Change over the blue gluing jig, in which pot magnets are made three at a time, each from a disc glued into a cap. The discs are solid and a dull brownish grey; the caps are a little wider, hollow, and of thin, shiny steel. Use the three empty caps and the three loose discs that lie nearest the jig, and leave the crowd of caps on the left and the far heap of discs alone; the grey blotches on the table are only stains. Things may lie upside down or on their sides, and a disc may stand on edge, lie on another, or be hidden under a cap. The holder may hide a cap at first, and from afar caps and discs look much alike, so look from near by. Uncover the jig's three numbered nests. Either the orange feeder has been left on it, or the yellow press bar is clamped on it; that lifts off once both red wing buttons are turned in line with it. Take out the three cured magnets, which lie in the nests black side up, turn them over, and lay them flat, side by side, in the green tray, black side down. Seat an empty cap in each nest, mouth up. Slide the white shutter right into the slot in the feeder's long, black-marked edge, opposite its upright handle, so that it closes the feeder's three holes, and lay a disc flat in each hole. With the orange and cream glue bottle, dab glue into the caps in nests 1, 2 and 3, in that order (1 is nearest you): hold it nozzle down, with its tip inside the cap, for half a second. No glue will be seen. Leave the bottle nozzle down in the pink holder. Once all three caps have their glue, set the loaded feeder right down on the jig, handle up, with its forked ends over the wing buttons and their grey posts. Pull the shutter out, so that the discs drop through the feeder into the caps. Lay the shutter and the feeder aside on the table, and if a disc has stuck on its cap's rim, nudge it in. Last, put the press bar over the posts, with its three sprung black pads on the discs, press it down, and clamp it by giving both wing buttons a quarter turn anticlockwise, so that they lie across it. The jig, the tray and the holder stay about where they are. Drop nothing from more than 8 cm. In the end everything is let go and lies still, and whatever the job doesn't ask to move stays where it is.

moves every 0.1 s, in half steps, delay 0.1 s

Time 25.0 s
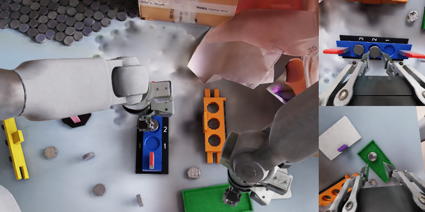C570 R544736272498599485459486410046e595589305 L493734321519598502502502400033e423598283

R468432531482496555500e637480391 L524442442529506458490
R468434540482496557500e598494409 L533448430532508452490
R472436539482494555500 L531452421531508450490
R471438542483494553500 L533452422531508450490
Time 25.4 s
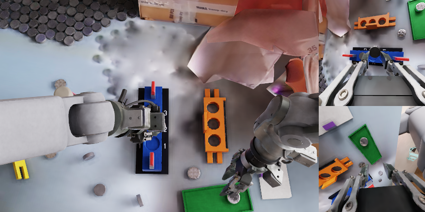C570 R535719276456583467481455412046e623587285 L499720312552581526502529404033e399600264

R470438538482494555500 L530454425531508450490
R470440538482494555500 L530456425531508450490
R471442536481492555500e506556528 L528458428529504449490
R469442536481490555500e486558548 L527458430529504449490
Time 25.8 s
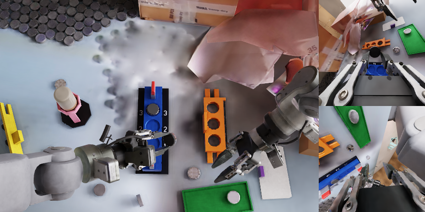C570 R528704281429553453510441420046e630597283 L506709300579547539511552415033e384612246

R472448532481490553500 L526458434530506452490e471590450
R471452528481490551500 L525460438530506452490e484594472
R479470520488494534500 L521462447528504451490
R487486513493496521500 L519466449527504455490
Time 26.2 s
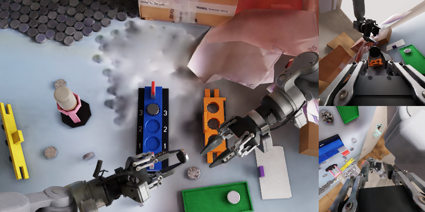C570 R523694286420522444534440428046e628607291 L511698288590510541526564427033e379627240

R492492506496498509500 L513482464520504470490
R497502503 L510492478511502480490e523530551
L504496493506500491490e518506544
L501506494
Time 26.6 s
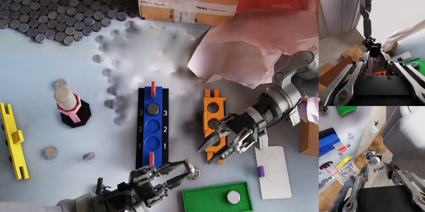C570 R522692287420515442539440430046e626610294 L514693282591485539539566436032e382639245

hold
hold
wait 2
R486502490500500500508
R474502479500500500508
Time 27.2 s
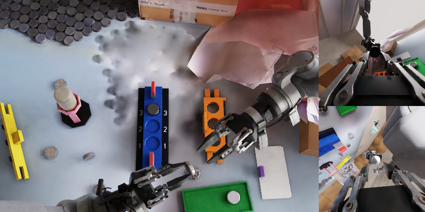C570 R521693287420516443539440430047e625610295 L514693281591485539538566436032e383638246

R470500472500498502506
R472500473
R477502478
R480502481
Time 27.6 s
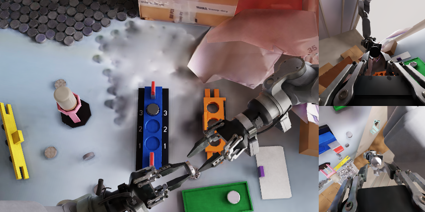C570 R515693283420515442539440430053e624611296 L514694281591486539538566436032e383638246

R488500489
R497498495
hold
hold
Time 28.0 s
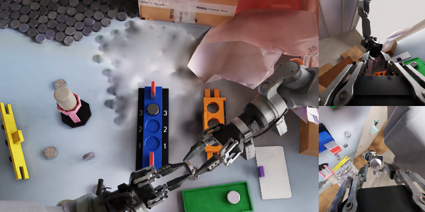C570 R514693281420515442540440430053e623611297 L514694281591486539538566436032e383638246

R498500500500500500460
R498500500500500500460
R500500498500500500460
R500500500500500500467
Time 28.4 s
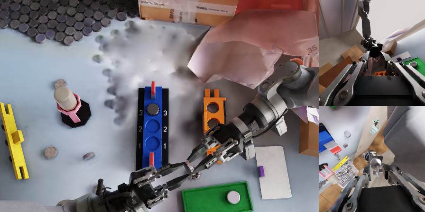C570 R513693281420515442540440430033e623611297 L514694281591486539538566436032e383638246

R500500500500500500467
R500500500500500500467
L502500500500500500521
L502500500500500500521
L500500500500500500518
